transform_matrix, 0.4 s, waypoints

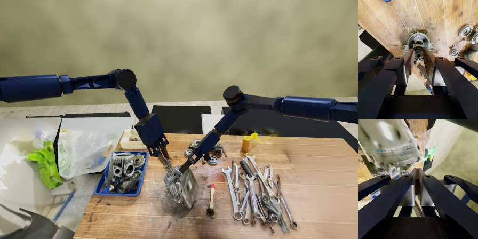R 420 -10 174, -45 69 -57, -75 4 66, 0. L 448 64 204, -16 -31 -94, 88 -47 0, 18. Base. Camera 16 -4 734, 79 1 -62, 0 -100 -1
right matrix: -0.476 -0.754 -0.453 0.420 -0.723 0.042 0.690 -0.010 -0.501 0.655 -0.565 0.174; gripper: 0.000
left matrix: 0.438 0.884 -0.164 0.448 0.828 -0.467 -0.309 0.064 -0.350 0.000 -0.937 0.204; gripper: 0.018
base: 0.000 0.000 0.000

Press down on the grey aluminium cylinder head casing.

right matrix: -0.475 -0.754 -0.454 0.418 -0.723 0.041 0.689 -0.009 -0.501 0.656 -0.565 0.169
left matrix: 0.439 0.884 -0.163 0.448 0.828 -0.468 -0.309 0.062 -0.350 0.001 -0.937 0.202; gripper: 0.000
